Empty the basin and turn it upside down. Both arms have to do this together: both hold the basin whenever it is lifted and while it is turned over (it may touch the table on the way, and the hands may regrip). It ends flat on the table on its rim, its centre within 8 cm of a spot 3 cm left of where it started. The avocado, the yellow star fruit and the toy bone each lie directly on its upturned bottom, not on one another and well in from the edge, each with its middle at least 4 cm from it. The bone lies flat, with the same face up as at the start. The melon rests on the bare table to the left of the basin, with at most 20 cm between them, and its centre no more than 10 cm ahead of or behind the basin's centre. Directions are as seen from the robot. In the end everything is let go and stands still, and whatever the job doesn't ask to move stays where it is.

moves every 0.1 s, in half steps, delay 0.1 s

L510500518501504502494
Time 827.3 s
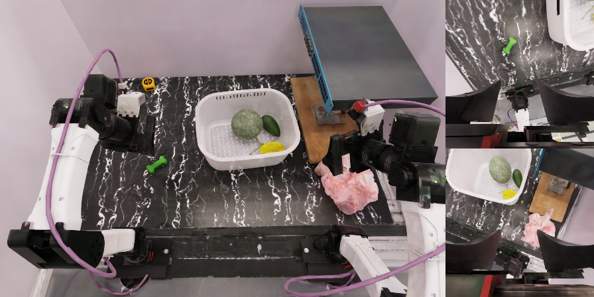C559 R574642334471564571593502537087 L438653343516592537598492480087

L521498535503508503494
L550500574505518507488
L572496608512526509488
L603496635520530508488
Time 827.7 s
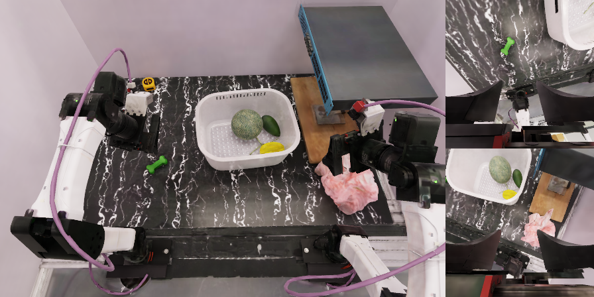C559 R574642334471564571593502537087 L442655347516593533596492473076

L620500642522530507488
L638508631524528506488
L648510624525528506488
L658518603527524503488
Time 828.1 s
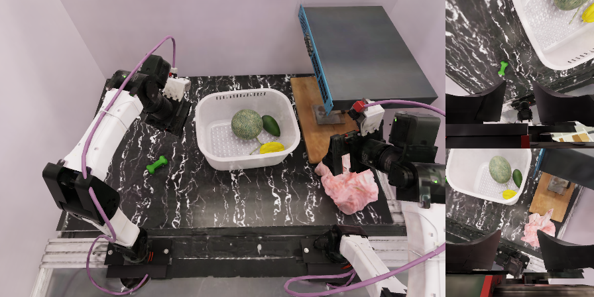C559 R574642334471564571593502537087 L462659365519593532588498453060

L662522591527524503488
L667526575526522501488
L671530564525522500488
L672536549525520498488
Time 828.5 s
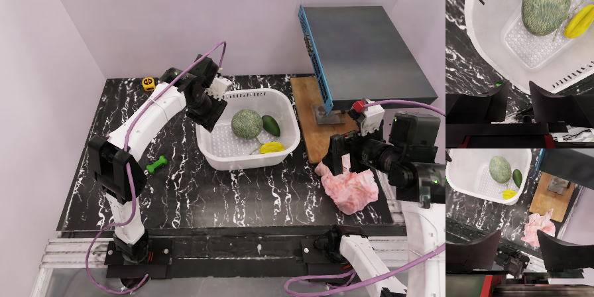C559 R574642334471564571593502537087 L488667375522591534578504438043

L674540536524518496492
L671548520523518494500
L667552511523516492500
L632558506520512491500
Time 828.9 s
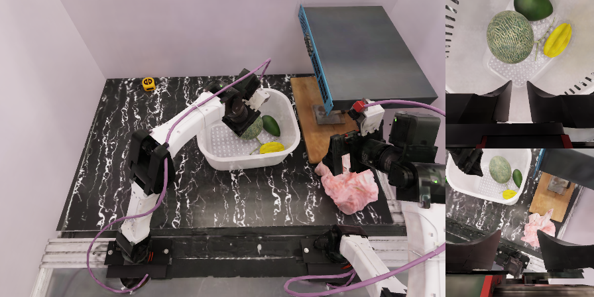C559 R574642334471564571593502537087 L515679376526590535567510427034

L599558509520506491500
L555544517518498490500
L527536522514494491500
L513520525510492492500
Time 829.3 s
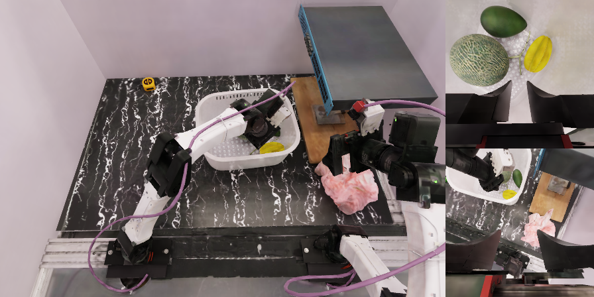C559 R574642334471564571593502537087 L529690372529588537561512422034

L513502525510492492500
L512494523510492492500
L509496518508492493500
L506496517507494495500
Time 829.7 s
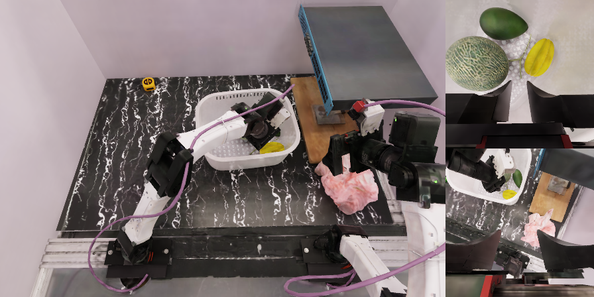C559 R574642334471564571593502537087 L530692374530587539562513422034

L503496514505494496500
L505494513505494496500
L503494509503496497500
L501496508
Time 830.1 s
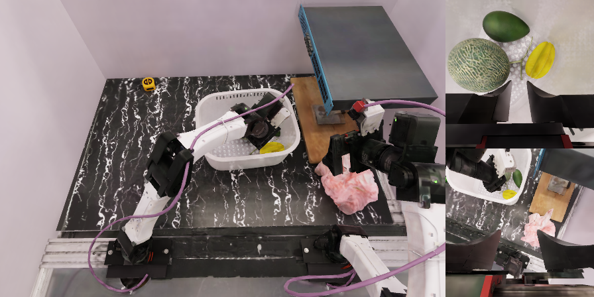C559 R574642334471564571593502537087 L530692375531586541563514424034

L499498504
hold
hold
L499512503
L501524502
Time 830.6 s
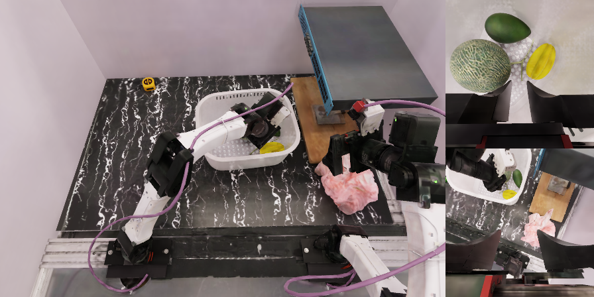C559 R574642334471564571593502537087 L530692375531585542564514425034

L501546502500502500500
L498568501
L497572499499504503500
L501564502
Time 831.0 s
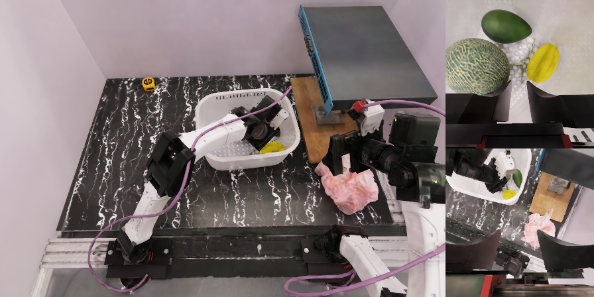C559 R574642334471564571593502537087 L530697376531585542564514425034

L504552501
L505544502
L506542500
L503542497
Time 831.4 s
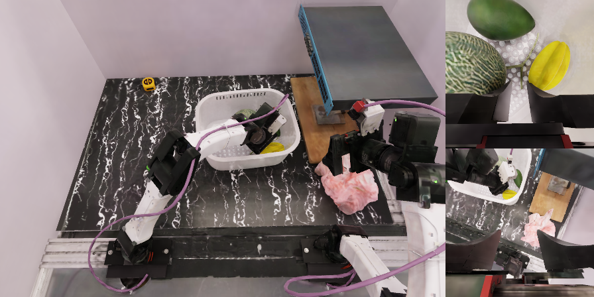C559 R574642334471564571593502537087 L530704376531585543565514425034

L502534495498506501500
L502522493498506501500
L502514495498506501500
L500514494496506501500
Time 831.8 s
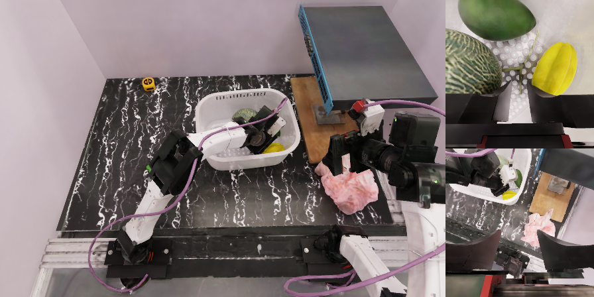C559 R574642334471564571593502537087 L530707377531585543565514425034

L499516492497506503467
L499514490497506503467
L499512492497506503480
L497510492
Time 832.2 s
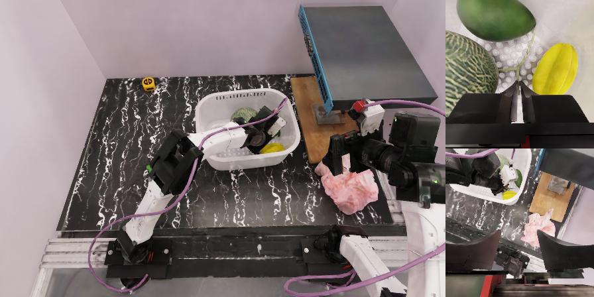C559 R574642334471564571593502537087 L530708377532585543565514425005

L497510492
L497510492
L495510493
L495508493
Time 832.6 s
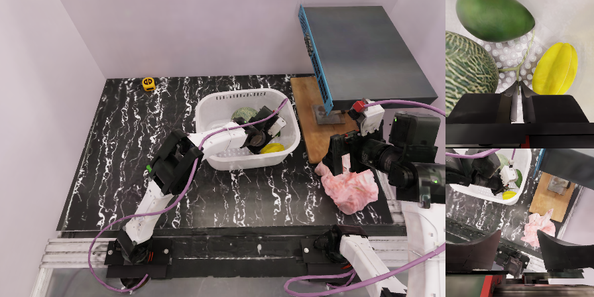C559 R574642334471564571593502537087 L531708377532585543564514424005

L495510493
L495508493
L495494493
L495480491
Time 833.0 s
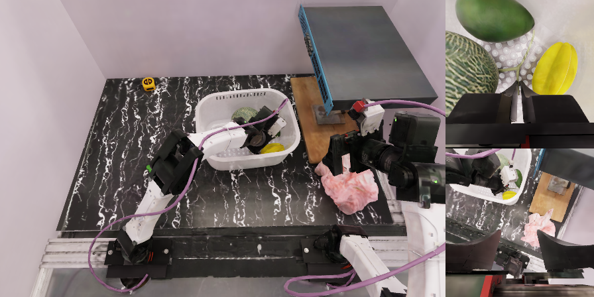C559 R574642334471564571593502537087 L531708377532585543563515424005

L495450491
L492422490
L492398490
L499374496
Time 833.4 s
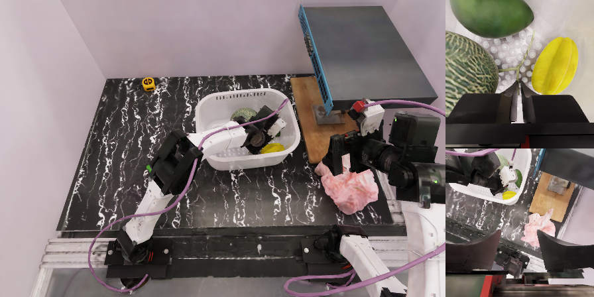C559 R574642334471564571593502537087 L529707375529587539562514423005

L506370506507498491496
L508372512511498490496
L508392512513496489496
L508400512514496486496
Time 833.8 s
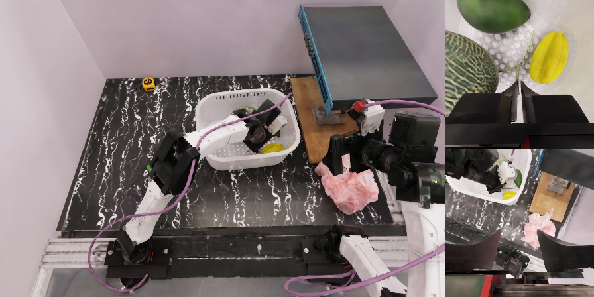C559 R574642334471564571593502537087 L528701373527590535561512422005

L512406515516496486496
L513406519516496486496
L515406518516496486496
L516406520517496483496
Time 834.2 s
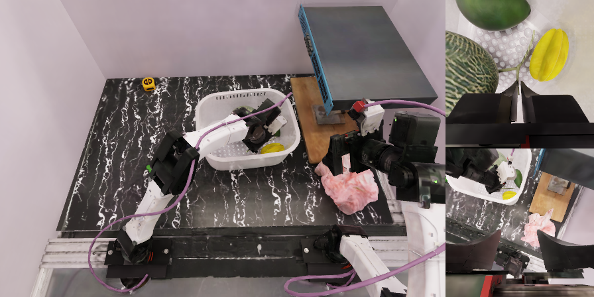C559 R574642334471564571593502537087 L527701373526590534561512422005

L516408520517496483496
L510422518516496486496
L510444516511498490496
L506478511507498495496
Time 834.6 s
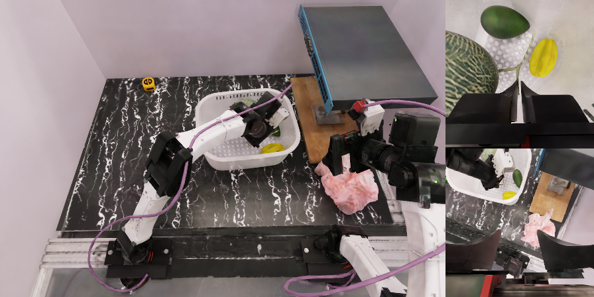C559 R574642334471564571593502537087 L529690374531586539562513423005

L502508506
L497524499
L497524499
L497524499
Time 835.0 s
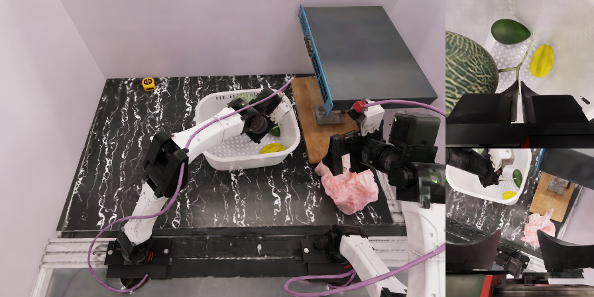C559 R574642334471564571593502537087 L530686376533584542563514423005

L497524499
L499522498
L499518498
L499514498
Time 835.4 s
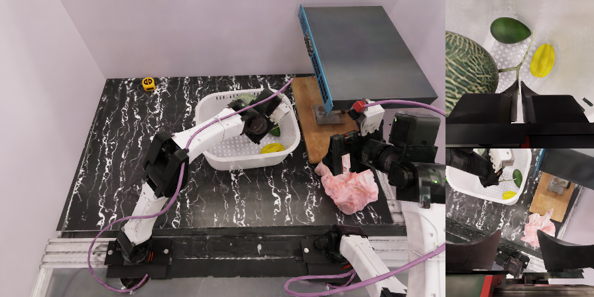C559 R574642334471564571593502537087 L529687375533585542563514423005

L500514500
L499514498
L500510500
L500508500
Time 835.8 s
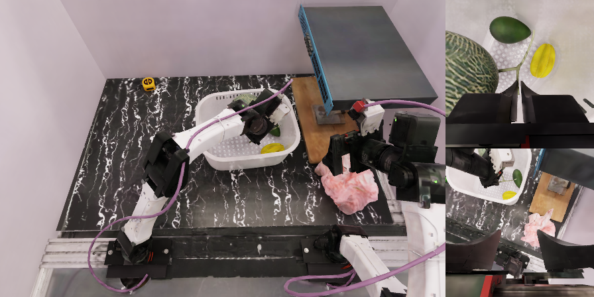C559 R574642334471564571593502537087 L529688375532585542563514423005

L500506500
hold
hold
hold
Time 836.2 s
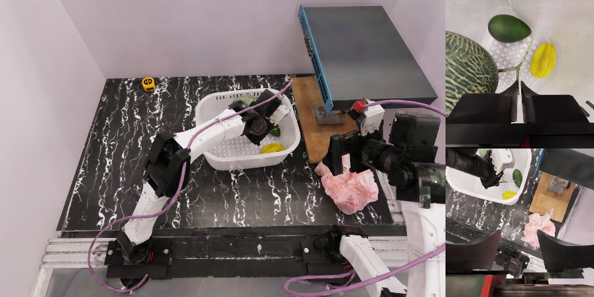C559 R574642334471564571593502537087 L529689375532585541563514423005

hold
L496480495
L491462493
L473422489500496500496
L454380484501494502496
L415356511507482502496
L374346540513470500496
L332364566518458502496
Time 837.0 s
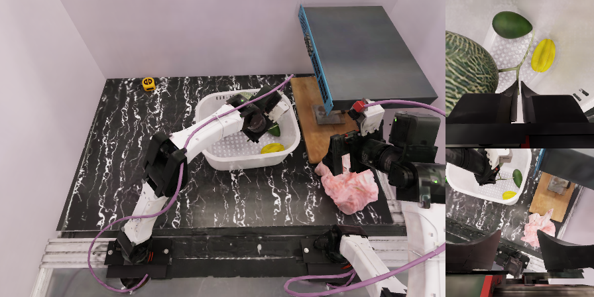C559 R574642334471564571593502537087 L525682375529587541564514425005

L312382580518450504496
L310408574517448507496
L313432558513448506496
L316456544508446504496
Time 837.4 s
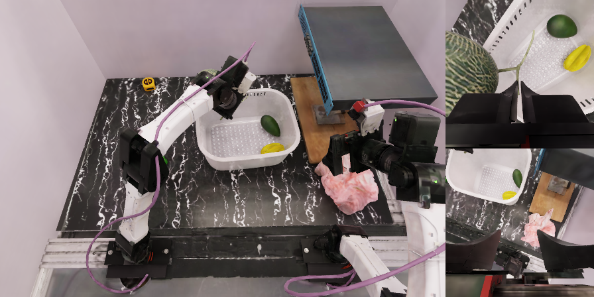C559 R574642334471564571593502537087 L499668390516583554581520445005

L314466538506444498496
L322488542504444494496
L331510549505444490496
L349538552505446490496
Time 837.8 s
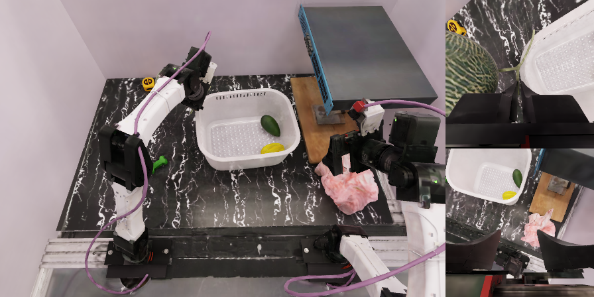C559 R574642334471564571593502537087 L470670398499584554593521470005

L362558553505450490496
L372578552504452492496
L376600551502454493496
L388618538498460494496
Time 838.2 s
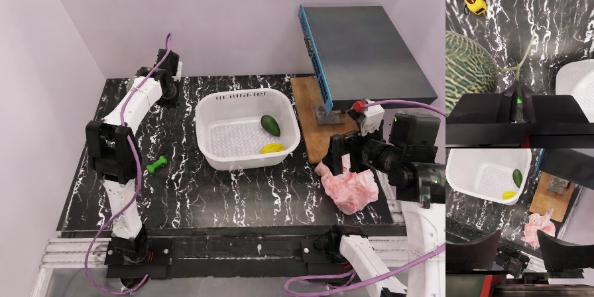C559 R574642334471564571593502537087 L446680406488584552598517496005

L399620525498464494496
L430600518503476497496
L459580517506484498496
L483554517508492499496
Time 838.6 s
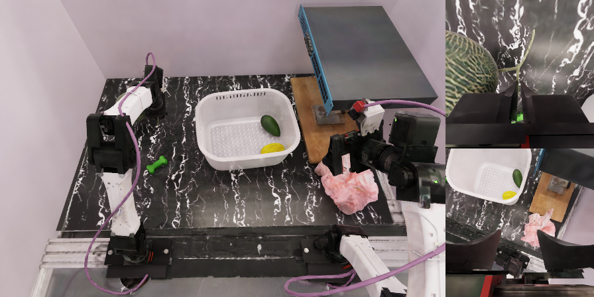C559 R574642334471564571593502537087 L430700407480587545598515513005

L493540517508496499496
L498520511508498499496
L499508509
L499502504504500501526
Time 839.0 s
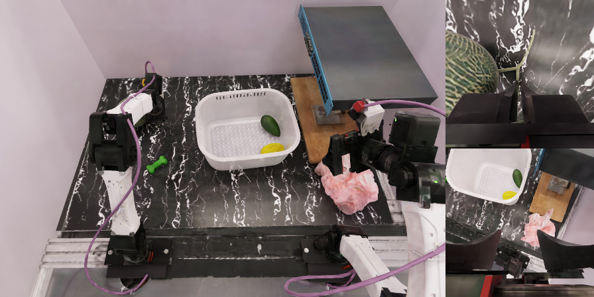C559 R574642334471564571593502537087 L429707409480586547598514516005

L501496504503500501526
L500498500501500502523
L501500496
L498500494
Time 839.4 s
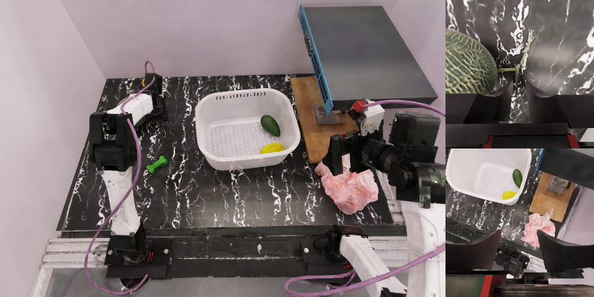C559 R574642334471564571593502537087 L429707410480585549598514516030

L500502494
L500502494
L500502494
L501500496
L502482493
L504466492
L512426485497500499500
L524386483499502498500
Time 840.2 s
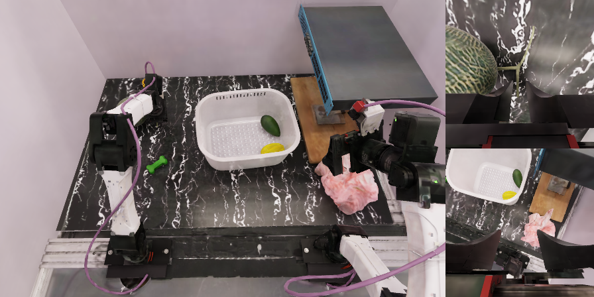C559 R574642334471564571593502537087 L429707408479586547598515516030

R492498501495488491463 L558344477500508494520
R486494503488474485463 L589316470501512491520
R470488506479450469474 L615320448497516486514
R460488508473430459500 L629340427490520484500
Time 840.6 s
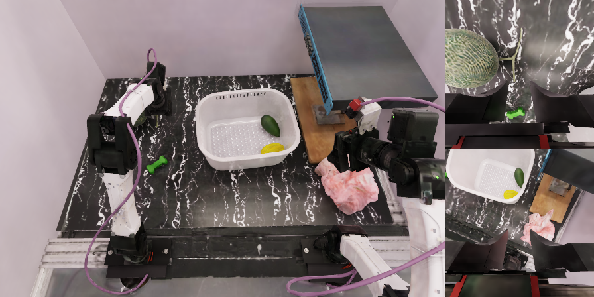C559 R573641334468567568590500543050 L436691407482587546598514512049

R448492502470414451500 L627368398481520483500
R445498494470408447500 L622382384477520483500
R433502490480404443500 L614386373475518483500
R423502491486402443500 L609380366477518483500
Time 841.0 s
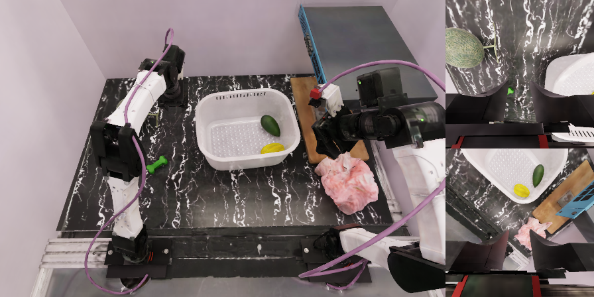C559 R562638340460582541563492577050 L457673398491590543599510500049

R410528511491406444500 L603374359480516480500
R405554538492414441500 L596374353481514477500
R413590548490428442500 L568398429495496468500
R421604552491438446500 L541422507511478460500
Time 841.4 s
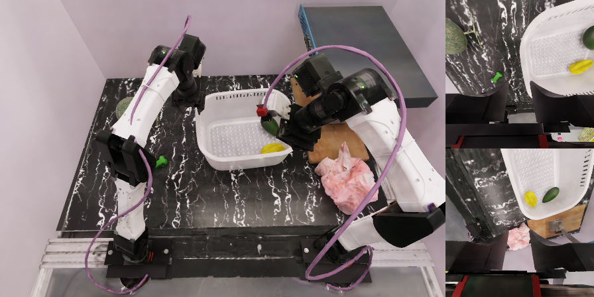C559 R543643343468593518516486598050 L474657383502593538599502490049

R448598538495456462500 L519474536501464461500
R464584530502468476500 L508530535484456466500
R483558519504482488500 L522558471458468479500
R494550508504490492500 L534560405445480488500
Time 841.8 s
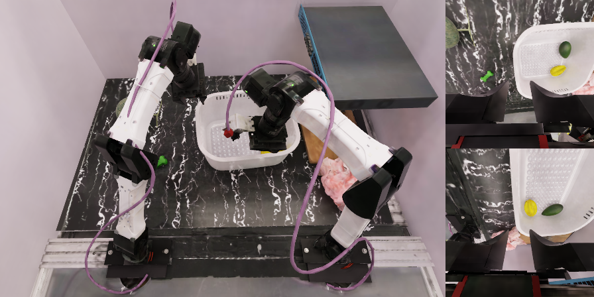C559 R533659349484598507490491599050 L476651386508591541599488506049

R498532505502494495500 L527556384446490496500
R500522500 L517558388451496500500
R501508497 L508534421471498497500
R502506495 L503508454489496493500
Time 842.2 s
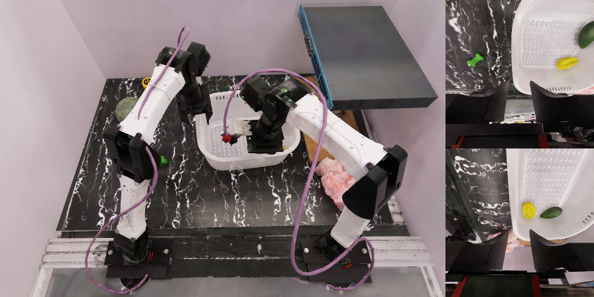C559 R532663351484598509488489599050 L478666373504599515599493515049

R506508492 L508484480502498489500
R506508492 L513474493506498487500
R506508492 L511474496506498487500
R506504492 L511476494503500490500
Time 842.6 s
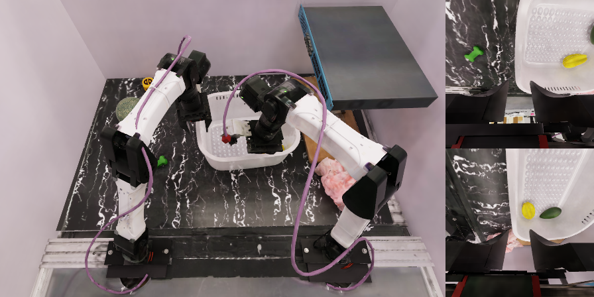C559 R532663351485598509487489599050 L478668370503599512598495516049

R504502494 L508476493503500490500
R505502496 L509476490503500490500
R505500496 L506476492504500492500
R503500497 L506480492502500495500
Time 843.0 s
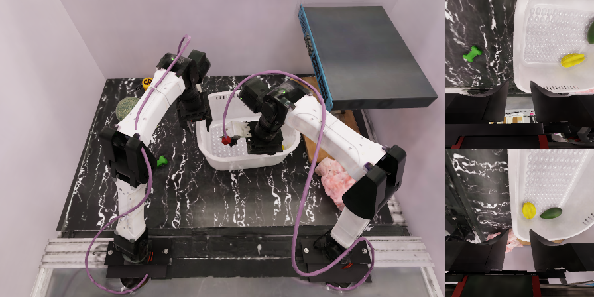C559 R532664350486599509487489599050 L478667370506599513598492516049

R503498497 L502490495
hold
L500506500
L500506500
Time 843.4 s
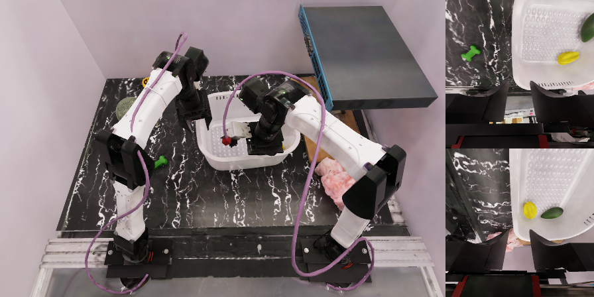C559 R532664350486599508486490599050 L479664369508599515598489517049

L498506501
L498506501
L500506500
L500506500
L500504500
L501506502
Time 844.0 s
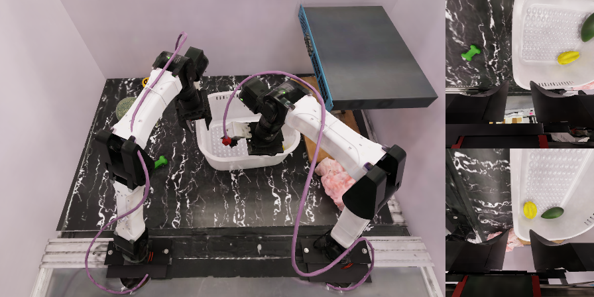C559 R533664350487599508486490599050 L479664369508599514598490517049

L501506502
L501508502
L500506500
hold
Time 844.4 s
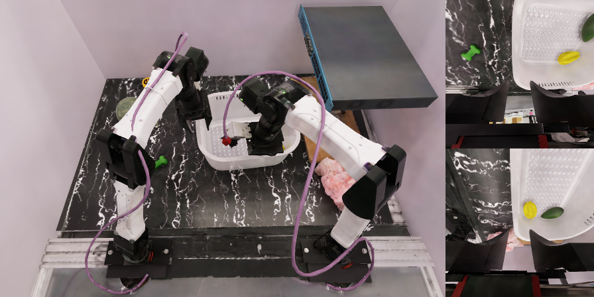C559 R533664350487599508486490599050 L479664369508599514598490517049

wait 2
R496512501 L501514502
R494528502 L501528504
R489556504 L503558509
R485576505501502502500 L505576515
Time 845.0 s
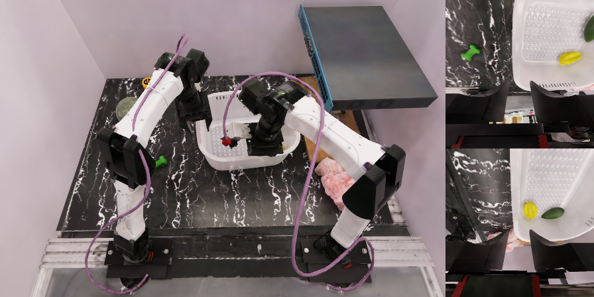C559 R533666350487599507486491599050 L479667369507599512598491517049

R479580512 L507578521507502495500
R476576515506502506500 L512568528513502493500
R474560518509502507500 L513548529514502493500
R478550516506502506500 L513528529516502492500
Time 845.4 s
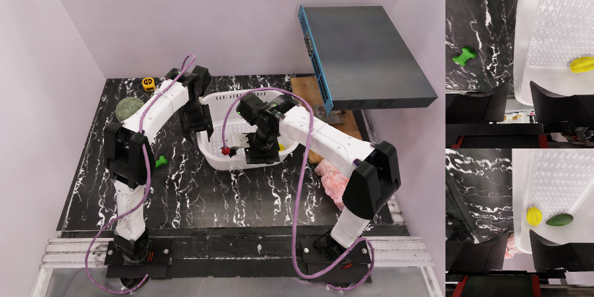C559 R532678349489599505486493599050 L478682368504600507598494517049

R480530516506502506500 L509508525514502493500
R485520512506504504500 L506502517511502494500
R489516506503504501460 L501494510509502495460
R494514502500504500460 L500494506507502495460
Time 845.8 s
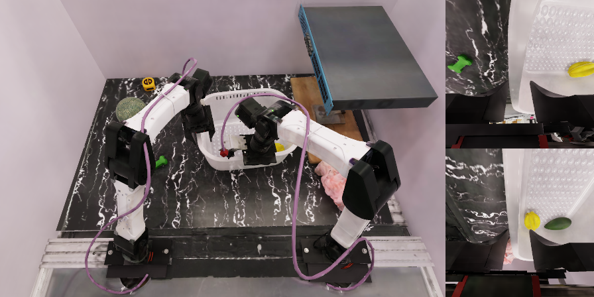C559 R530681351486599508486490599044 L480685371506599511598492517044

R496514501500502500462 L499494504505502496463
R496514501500502500489 L501494502506502498490
R498514501 L501492502
R497512499 L501492502
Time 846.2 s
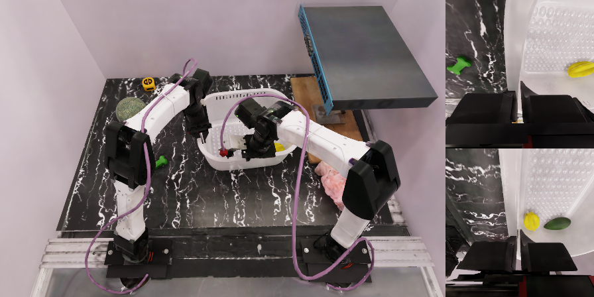C559 R530681351486599509487489598004 L480685371507599511598491516004

R497512497 L499492503
R497512497 L499492503
R497512497 L499492503
R499512496 L501492502
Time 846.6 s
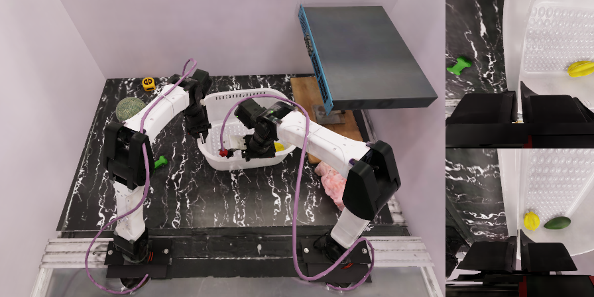C559 R530681351486598510487488598004 L480685371507599512598491516004

R497500497 L499480503
R494486496 L498466501
R476474494496504499497 L482454504501502497498
R461464493496506499497 L469444503501504497498
R439466490496508499497 L450448507503508497498
R428472489498510501497 L440456511505512496498
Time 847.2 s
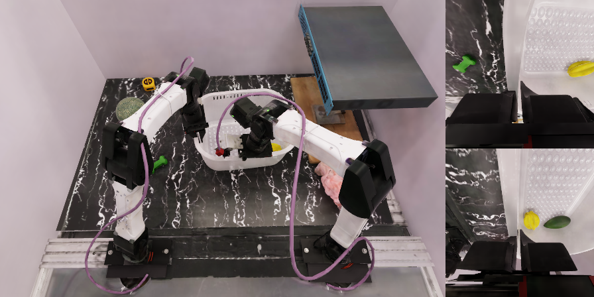C559 R526680351486599509488489599003 L476683371506599510599493516004

R419478486500514500497 L434462513506514494498
R416484485499516498497 L433470513508516493498
R420488484499514498497 L436476512507516491498
R426490484497514497497 L444480509507516489498
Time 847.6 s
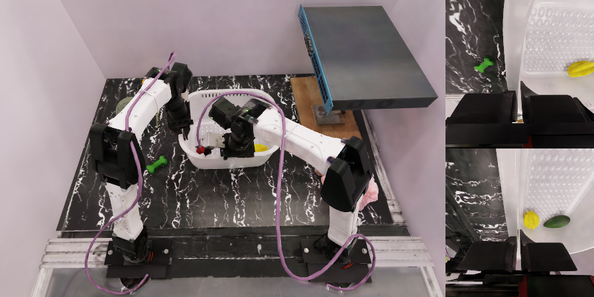C559 R512678350485598510492489599003 L463681372504599510599495511004

R447504487499514496497 L464496511506514487498
R460518489499512496497 L477512512506514487498
R484528491499510496497 L498522511506510487498
R495534493497506497497 L507526508504508488498
